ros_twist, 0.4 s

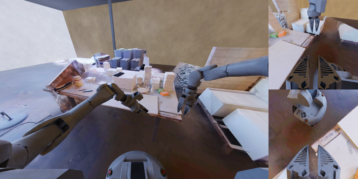R 388 -380 87, 0 0 -100, 82 57 0, 40. L 354 -82 116, 10 -72 -68, -99 -14 0, 38. Base. Camera -117 25 610, 86 0 -51, 0 -100 0

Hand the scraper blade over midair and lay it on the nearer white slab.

right_twist: {linear: {x: 0.000, y: 0.000, z: 0.000}, angular: {x: 0.00, y: 0.00, z: 0.00}}
right_gripper: {position: 0.040}
left_twist: {linear: {x: 0.000, y: 0.000, z: 0.000}, angular: {x: 0.00, y: 0.00, z: 0.00}}
left_gripper: {position: 0.039}
cmd_vel: {linear: {x: 0.046, y: -0.020}, angular: {z: 0.084}}
